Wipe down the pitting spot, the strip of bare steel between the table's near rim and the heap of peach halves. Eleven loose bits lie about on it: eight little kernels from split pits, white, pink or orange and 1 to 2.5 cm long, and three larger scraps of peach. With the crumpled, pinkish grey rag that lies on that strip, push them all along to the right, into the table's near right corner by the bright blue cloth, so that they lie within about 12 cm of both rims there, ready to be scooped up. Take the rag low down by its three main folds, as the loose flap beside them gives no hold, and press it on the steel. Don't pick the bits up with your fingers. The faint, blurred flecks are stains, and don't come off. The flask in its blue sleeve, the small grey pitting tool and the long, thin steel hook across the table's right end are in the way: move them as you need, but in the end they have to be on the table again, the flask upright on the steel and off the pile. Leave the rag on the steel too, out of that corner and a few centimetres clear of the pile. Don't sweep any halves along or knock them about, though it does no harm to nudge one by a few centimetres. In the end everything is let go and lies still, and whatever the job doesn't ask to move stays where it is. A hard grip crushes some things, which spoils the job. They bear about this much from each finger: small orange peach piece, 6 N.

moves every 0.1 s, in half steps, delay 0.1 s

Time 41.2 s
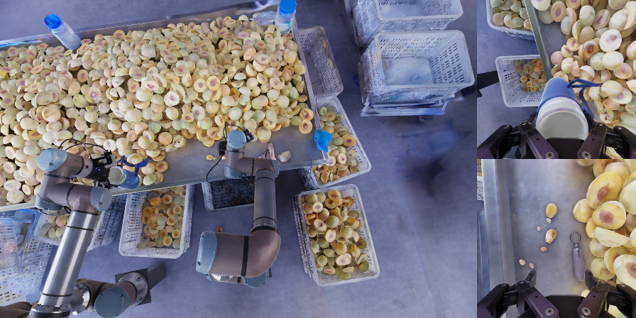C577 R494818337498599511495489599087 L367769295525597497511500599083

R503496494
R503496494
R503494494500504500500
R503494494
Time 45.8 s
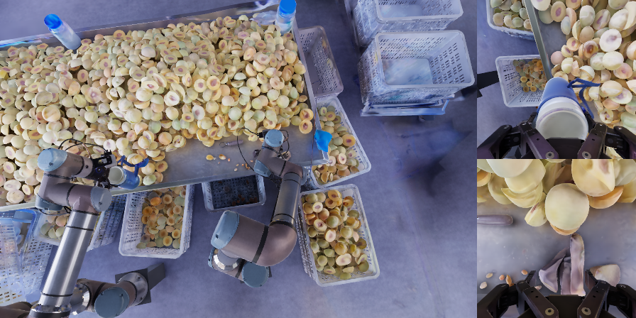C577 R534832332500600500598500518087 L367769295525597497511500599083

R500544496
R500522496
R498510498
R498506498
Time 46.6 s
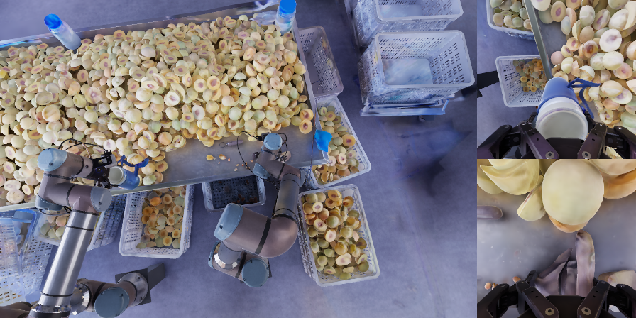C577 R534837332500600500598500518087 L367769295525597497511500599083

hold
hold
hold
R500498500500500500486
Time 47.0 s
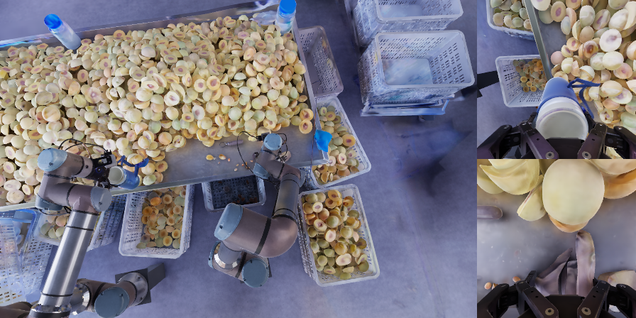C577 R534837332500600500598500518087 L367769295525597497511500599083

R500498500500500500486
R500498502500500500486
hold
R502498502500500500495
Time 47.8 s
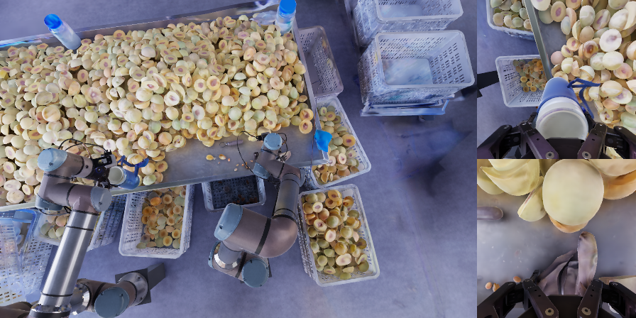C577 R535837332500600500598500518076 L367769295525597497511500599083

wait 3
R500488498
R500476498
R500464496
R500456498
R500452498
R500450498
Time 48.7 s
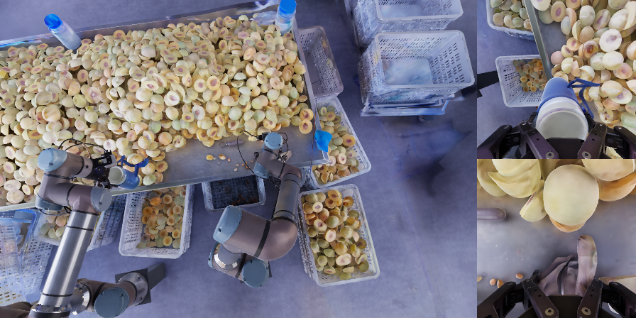C577 R534833331500600500598500518076 L367769295525597497511500599083

R500448500
R500448500
R500446500
R500446500
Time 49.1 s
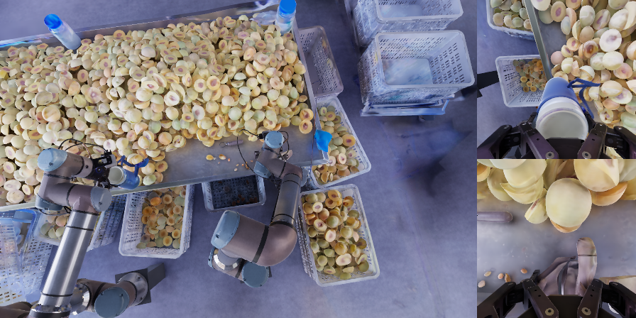C577 R535828331500600500598500518076 L367769295525597497511500599083

R500446500
R500450500
R500462500
R500474500
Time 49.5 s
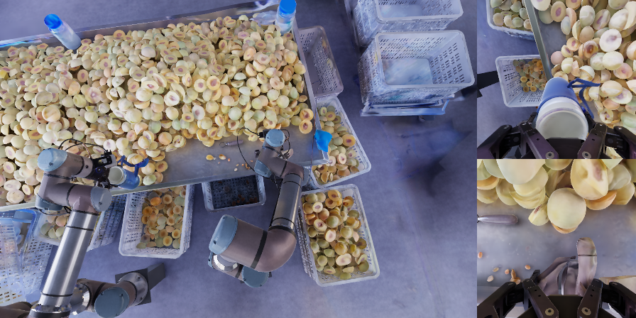C577 R535822331500600500598500518076 L367769295525597497511500599083

R500484500
R500490500
R500494500
hold
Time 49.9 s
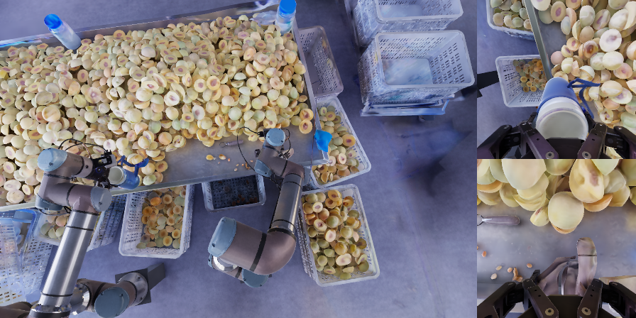C577 R535820331500600500598500518076 L367769295525597497511500599083

hold
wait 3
R498502500500498500500
R492500501500492500500
R484498499500484500500
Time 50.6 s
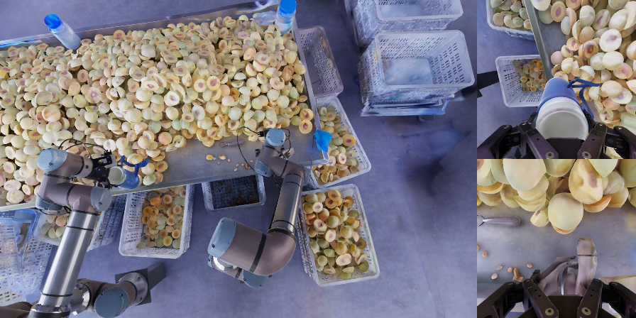C577 R535819331500600500598500519076 L367769295525597497511500599083

R474496500498474500500
R464492499498462500500
R452488500498450500500
R444482501500440500500
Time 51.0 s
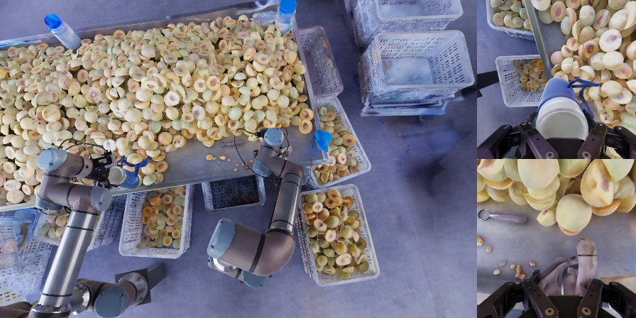C577 R531819331500600500595500530076 L367769295525597497511500599083

R434480502500430500500
R426478500500422500500
R417476497500414500500
R411474495500406500500
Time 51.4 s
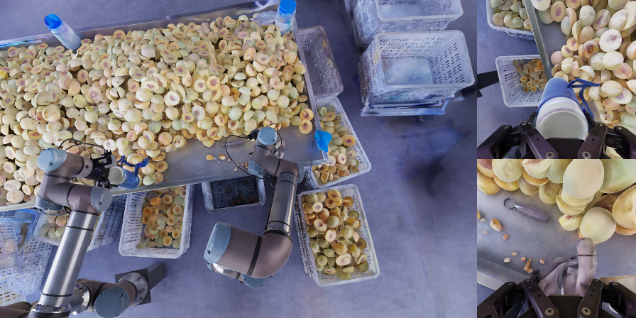C577 R523817331500600500582500557076 L367769295525597497511500599083

R405472494500400500500
R401470490500394500500
R397468489500390500500
R394468485500386500500
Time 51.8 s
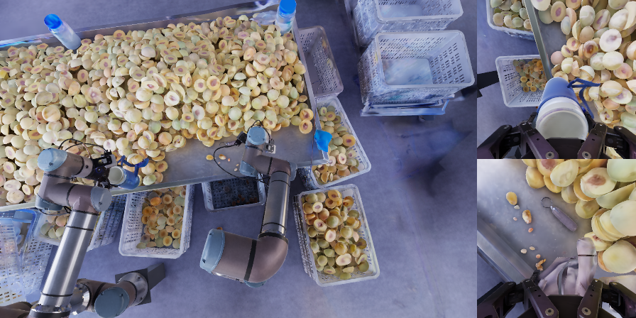C577 R512814330500600500551500586076 L367769295525597497511500599083

R394468483500384500500
R394468479500382500500
R394468477500382500500
R396468475500384500500
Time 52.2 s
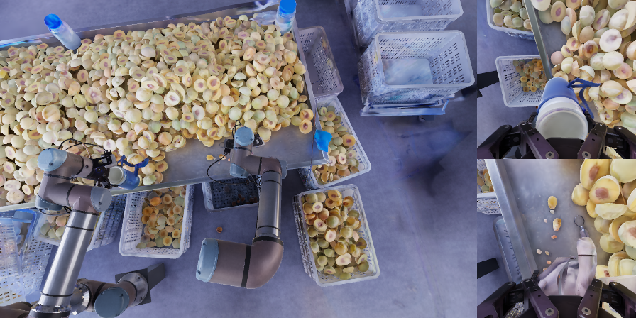C577 R501811328500600500511500599076 L367769295525597497511500599083

R397468473500386500500
R399468470500388500500
R403470468500392500500
R407472468500396500500
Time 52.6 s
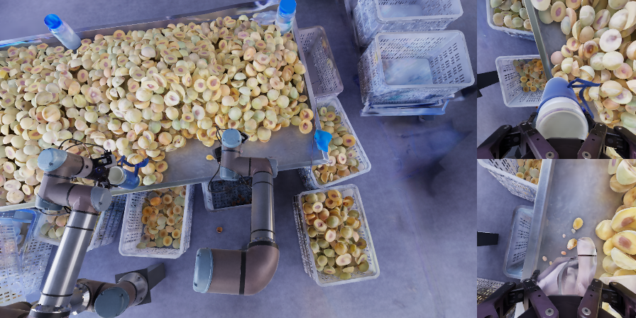C577 R487807325500600500458500591076 L367769295525597497511500599083

R413474467500402500500
R421474469500408500500
R427476470500416500500
R435478471500424500500
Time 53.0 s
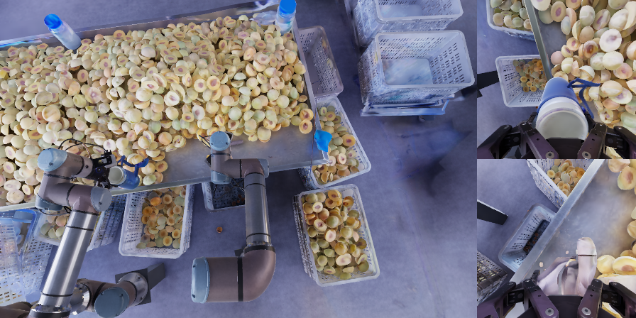C577 R477804321500600500426500567076 L367769295525597497511500599083

R444480473500434500500
R454484476500444500500
R464486481500456500500
R475490486500468500500
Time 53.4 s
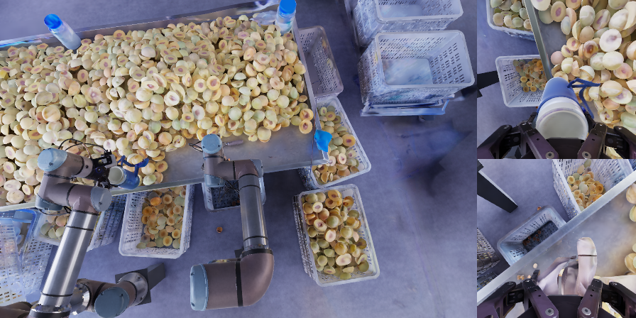C577 R470802318500600500411500545076 L367769295525597497511500599083

R483492491500480500500
R490496495500488500500
R494496499500494500500
R498498498
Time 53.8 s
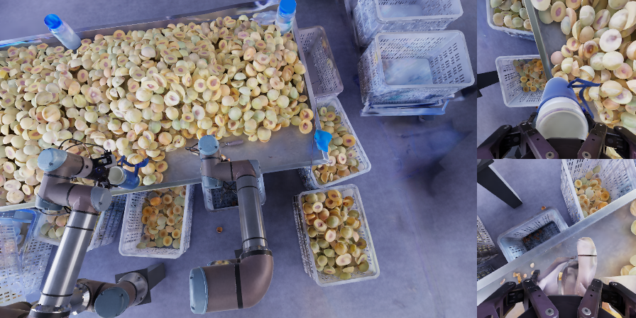C577 R469801317500600500407500537075 L367769295525597497511500599083

hold
hold
hold
hold
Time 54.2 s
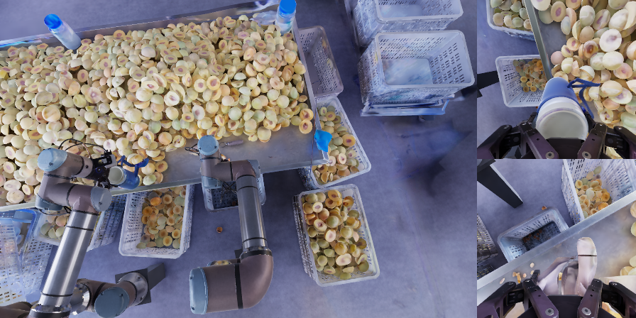C577 R468801317500600500407500537075 L367769295525597497511500599083

hold
R492506505500494500500
R475522514500480500500
R448546528500458500500
R417576543500436500500
R390604551500414500500
R368626551500400500500
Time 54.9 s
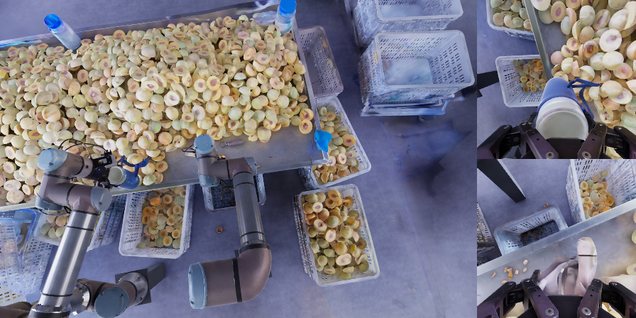C577 R461807320500600500402500518075 L367769295525597497511500599083

R355640546500394500500
R355642536500396500500
R370630525500408500500
R397604517500428500500
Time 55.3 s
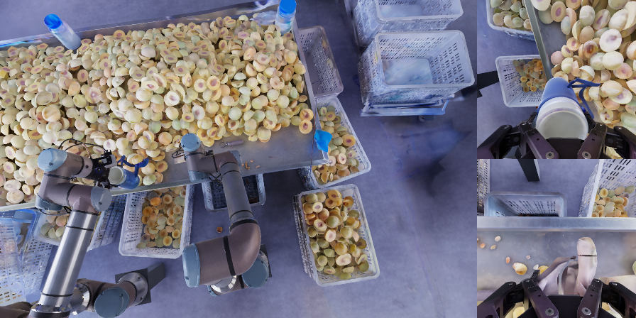C577 R445823326500600500403500475075 L367769295525597497511500599083

R433572510500452500500
R460544505500472500500
R480526502500486500500
R490514501500492500500
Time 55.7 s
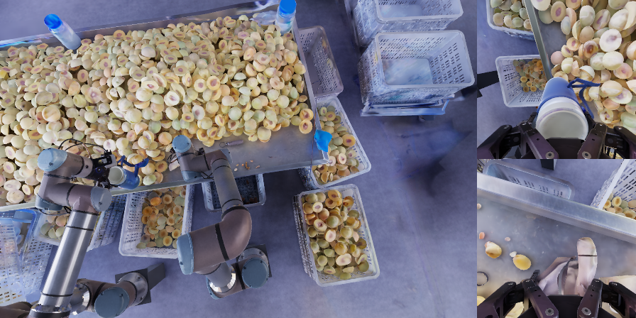C577 R437830327500600500409500457075 L367769295525597497511500599083

R496508500
R498506500
hold
hold
